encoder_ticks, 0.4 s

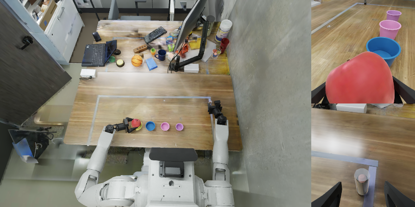R joints 0 -19 -8 87 -10 -25 20, 654 -396 71, 88 15 -44, 17 -99 0, 54. L joints -12 43 -7 -95 24 -5 59, 458 250 78, 33 -89 -31, -94 -34 0, 71. Camera 74 52 1414, 39 2 -92, 3 -100 -1
2046,1830,1956,3039,1935,1767,2277,54,1906,2535,1967,971,2326,1990,2716,71

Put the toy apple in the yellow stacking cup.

2015,1837,1968,3002,1941,1773,2270,12,1912,2524,1956,990,2319,1982,2714,90
